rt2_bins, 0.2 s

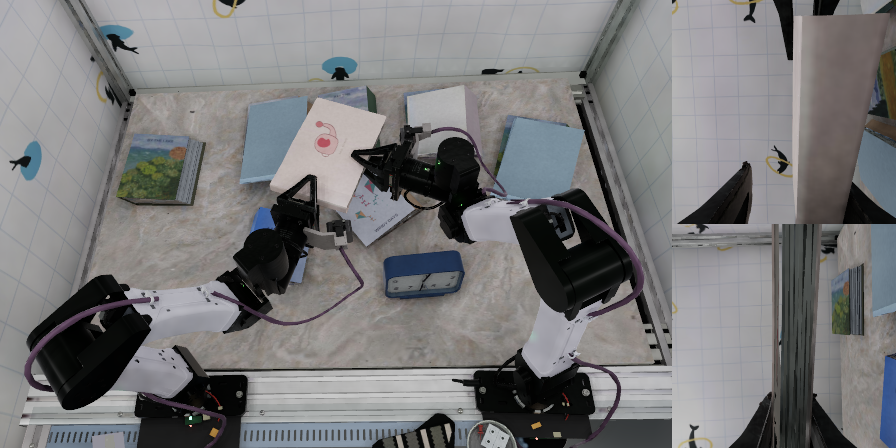R 378 -10 200, 41 91 -2, -2 -1 -100, 15. L 310 75 212, 94 -33 1, 0 -1 -100, 39. Camera -172 -7 943, 49 5 -87, 0 -100 -5

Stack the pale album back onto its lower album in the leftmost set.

0 128 128 129 128 127 128 255 128 128 127 128 129 129 234
